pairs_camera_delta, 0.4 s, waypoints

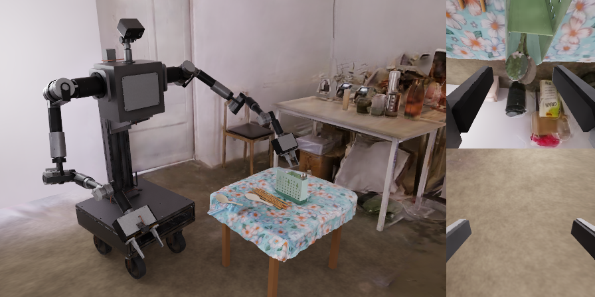R -275 388 1332, 57 79 -22, -65 26 -71, 82. L 386 83 1883, 40 91 -11, 70 -23 68, 46. Base. Camera 945, 0 -94 -34

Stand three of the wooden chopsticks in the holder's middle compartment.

R: position x=+0 y=+0 z=+0 rotation rx=+0.0 ry=+0.0 rz=+0.1 | L: position x=-63 y=-44 z=-35 rotation rx=-9.3 ry=-19.9 rz=+2.2 grip=-11 | base forward=+0 left=+0 turn_left=+0.2
